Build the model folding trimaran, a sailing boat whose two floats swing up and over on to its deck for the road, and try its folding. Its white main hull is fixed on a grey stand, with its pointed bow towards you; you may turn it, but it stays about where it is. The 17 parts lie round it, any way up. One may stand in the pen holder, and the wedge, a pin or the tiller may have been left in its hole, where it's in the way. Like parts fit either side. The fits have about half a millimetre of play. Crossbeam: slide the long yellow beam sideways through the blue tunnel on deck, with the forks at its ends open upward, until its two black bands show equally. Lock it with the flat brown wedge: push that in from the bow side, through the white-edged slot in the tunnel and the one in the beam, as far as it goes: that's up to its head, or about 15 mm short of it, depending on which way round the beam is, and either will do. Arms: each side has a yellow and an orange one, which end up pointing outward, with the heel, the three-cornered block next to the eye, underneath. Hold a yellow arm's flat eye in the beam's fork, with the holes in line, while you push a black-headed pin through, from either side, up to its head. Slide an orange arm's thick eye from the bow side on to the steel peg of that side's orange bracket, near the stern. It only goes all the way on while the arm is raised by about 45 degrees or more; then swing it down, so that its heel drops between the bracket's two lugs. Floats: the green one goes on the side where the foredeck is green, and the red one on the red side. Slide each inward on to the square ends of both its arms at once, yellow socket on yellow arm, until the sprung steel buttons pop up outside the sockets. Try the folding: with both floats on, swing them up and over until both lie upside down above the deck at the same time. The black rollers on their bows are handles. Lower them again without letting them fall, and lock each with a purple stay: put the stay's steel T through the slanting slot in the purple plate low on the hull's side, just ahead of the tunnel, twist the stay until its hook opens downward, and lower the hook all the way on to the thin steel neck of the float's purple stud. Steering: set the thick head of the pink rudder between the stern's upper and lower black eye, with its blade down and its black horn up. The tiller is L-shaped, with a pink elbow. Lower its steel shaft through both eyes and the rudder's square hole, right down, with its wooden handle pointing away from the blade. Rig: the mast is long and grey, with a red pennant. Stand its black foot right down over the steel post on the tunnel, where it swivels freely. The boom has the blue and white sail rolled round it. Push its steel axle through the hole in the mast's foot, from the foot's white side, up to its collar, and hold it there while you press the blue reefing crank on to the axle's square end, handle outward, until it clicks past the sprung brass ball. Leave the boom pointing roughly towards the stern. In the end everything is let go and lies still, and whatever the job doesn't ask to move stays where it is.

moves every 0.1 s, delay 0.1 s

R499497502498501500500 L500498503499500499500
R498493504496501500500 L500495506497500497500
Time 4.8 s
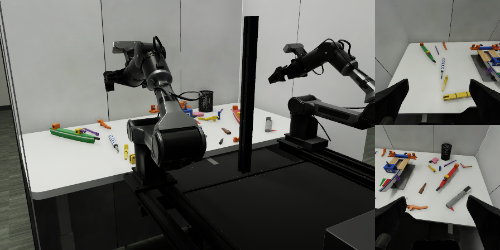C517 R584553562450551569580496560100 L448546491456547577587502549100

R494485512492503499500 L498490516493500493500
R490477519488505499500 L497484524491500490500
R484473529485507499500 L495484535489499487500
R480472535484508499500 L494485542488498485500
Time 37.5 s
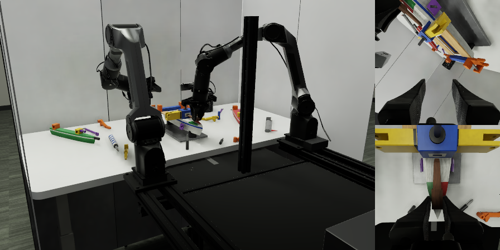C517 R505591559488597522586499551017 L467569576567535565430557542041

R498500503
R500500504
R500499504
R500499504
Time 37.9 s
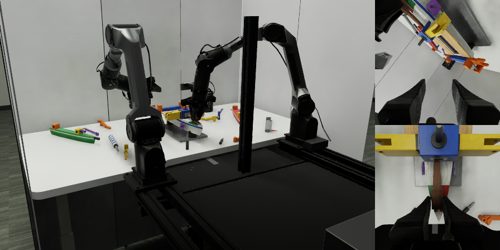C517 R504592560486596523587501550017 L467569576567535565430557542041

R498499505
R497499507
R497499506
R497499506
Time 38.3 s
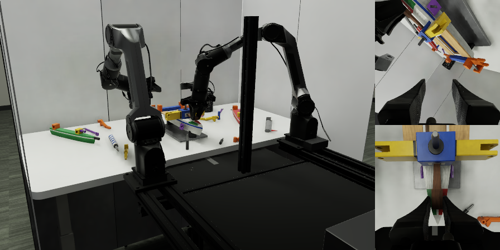C517 R503591562486596523587501550017 L467569576567535565430557542041

R496499506
R496499506
R496499507
R496499506
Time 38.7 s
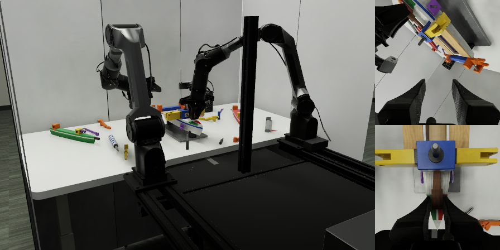C517 R502591564486596523587501550017 L467569576567535565430557542041

R496499506
R497499506
R497499506
R497499505
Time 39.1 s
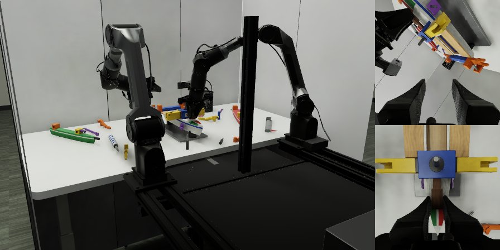C517 R500591567485596523586501550017 L467569576567535565430557542041

R497499505
R497499506
R497499506
R497499506
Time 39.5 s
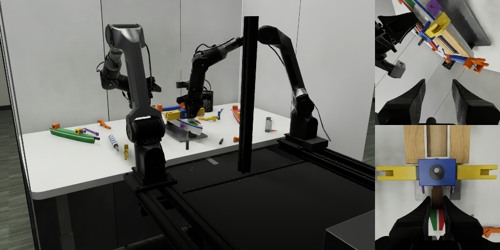C517 R499591569485596523586501550017 L467569576567535565430557542041

R497499506
R498499504
R499499502
R499499502
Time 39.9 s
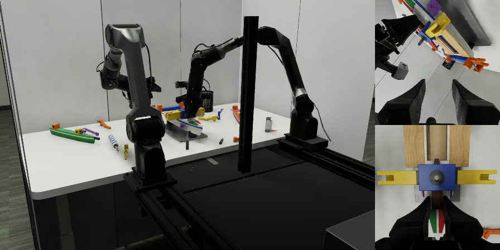C517 R499591570486596523586501550017 L467569576567535565430557542041

R499499502
R499499502
R499499502
R499499502
R499499502
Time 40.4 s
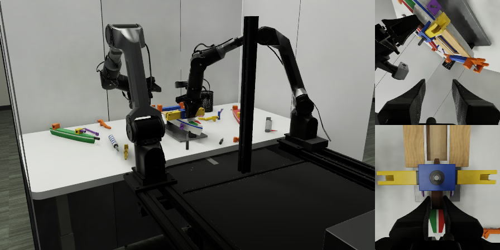C517 R499591570486597522586501550017 L467569576567535565430557542041

R499500502
hold
hold
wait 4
R499500501501500500522
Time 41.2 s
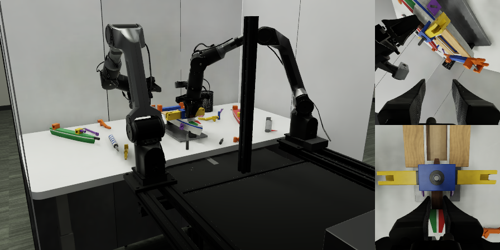C517 R499591570486597522586501550017 L467569576567535565430557542041

R499500501501500500522
R500500499501500500513
R502500495
R502501494
